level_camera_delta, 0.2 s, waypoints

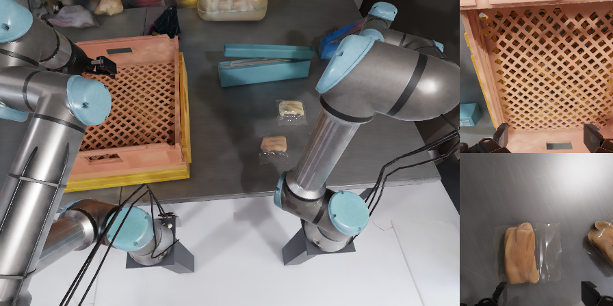R 434 816 741, -9 99 -11, -46 -14 -88, 88. L -378 525 535, -2 88 47, -100 1 -5, 88. Camera 942, -2 88 48, 100 2 0

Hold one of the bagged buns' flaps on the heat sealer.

R514555529494488499500
